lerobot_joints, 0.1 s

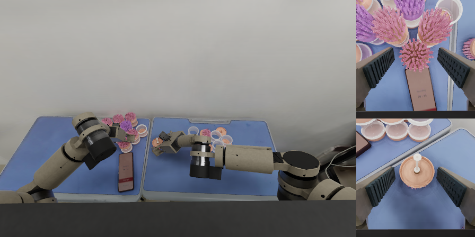R joints 147 -111 -8 49 39 -39 -143, 455 85 30, 38 52 -77, 80 -60 -1, 63. L joints -104 -100 146 -106 11 109 -51, 447 235 71, 35 -1 -94, -3 -100 1, 65. Base. Head 0 53. Camera 78 0 721, 60 -1 -80, -1 -100 0
{"right_j1.pos": 146.7, "right_j2.pos": -111.1, "right_j3.pos": -7.8, "right_j4.pos": 49.4, "right_j5.pos": 39.1, "right_j6.pos": -39.1, "right_j7.pos": -142.8, "right_grip.pos": 84, "left_j1.pos": -104.0, "left_j2.pos": -99.7, "left_j3.pos": 146.3, "left_j4.pos": -105.8, "left_j5.pos": 10.7, "left_j6.pos": 109.4, "left_j7.pos": -51.1, "left_grip.pos": 86, "forward.pos": 0.0, "left.pos": 0.0, "turn_left.pos": 0.0, "pan.pos": 0.0, "tilt.pos": 52.6}

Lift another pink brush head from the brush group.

{"right_j1.pos": 147.6, "right_j2.pos": -110.7, "right_j3.pos": -6.6, "right_j4.pos": 51.6, "right_j5.pos": 39.2, "right_j6.pos": -41.4, "right_j7.pos": -142.1, "right_grip.pos": 85, "left_j1.pos": -102.2, "left_j2.pos": -100.5, "left_j3.pos": 145.1, "left_j4.pos": -104.8, "left_j5.pos": 12.8, "left_j6.pos": 107.7, "left_j7.pos": -49.5, "left_grip.pos": 86, "forward.pos": -0.2, "left.pos": 0.0, "turn_left.pos": 0.0, "pan.pos": 0.0, "tilt.pos": 52.5}
